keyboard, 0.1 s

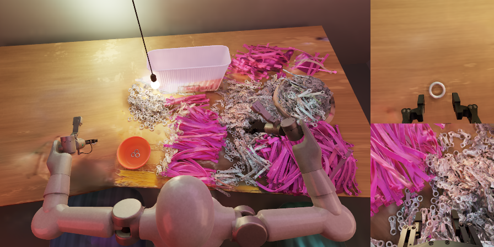R 328 965 394, -40 82 40, 71 0 71, 42. L -582 1149 370, -7 92 38, 99 1 16, 41. Camera 1198, -1 92 39, 100 1 0

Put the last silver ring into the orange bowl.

L> a1 f10 w4
